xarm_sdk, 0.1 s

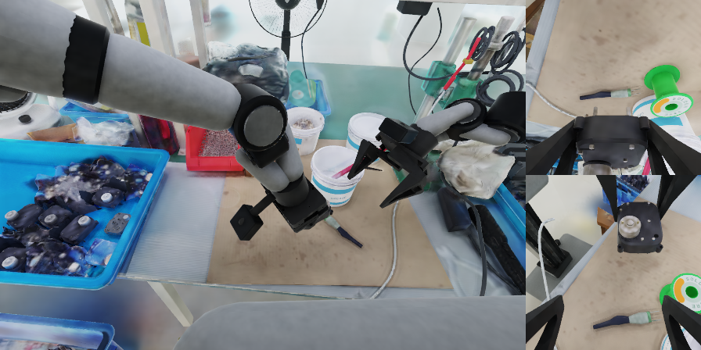R 383 -142 178, -38 69 -62, 88 48 -1, 80. L 349 -16 148, 17 -31 -94, 88 47 1, 52. Base. Camera 63 59 546, 70 -1 -72, -2 -100 -1
right.set_servo_cartesian([382.7, -142.5, 178.3, -179.2, -51.9, 118.2])
right.set_gripper_position(755)
left.set_servo_cartesian([349.0, -16.0, 147.8, 179.4, 20.6, 117.8])
left.set_gripper_position(494)
base.move(0.0, 0.0, 0.0)

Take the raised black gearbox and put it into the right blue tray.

right.set_servo_cartesian([384.1, -136.8, 178.4, -179.2, -53.0, 117.8])
right.set_gripper_position(758)
left.set_servo_cartesian([350.2, -22.0, 148.2, 179.4, 20.5, 117.9])
left.set_gripper_position(113)
